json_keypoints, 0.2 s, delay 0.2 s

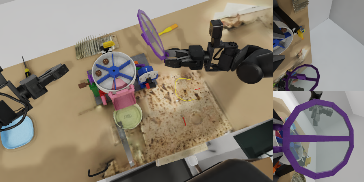R 448 -200 244, 41 91 -9, 80 -40 -45, 50. L 525 156 284, 39 -90 -19, -62 -41 67, 31. Camera 167 39 822, 33 -14 -93, -38 -92 0
{"right": {"points": [399.3, -309.5, 254.5, 420.4, -186.4, 259.6, 476.1, -214.4, 228.1]}, "left": {"points": [478.2, 264.4, 306.4, 508.7, 145.7, 300.5, 540.7, 166.6, 266.5]}}

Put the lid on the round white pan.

{"right": {"points": [434.8, -202.2, 251.9, 444.8, -82.9, 268.7, 470.9, -87.0, 258.3]}, "left": {"points": [483.2, 214.5, 284.9, 482.4, 97.0, 320.0, 525.2, 99.6, 293.7]}}
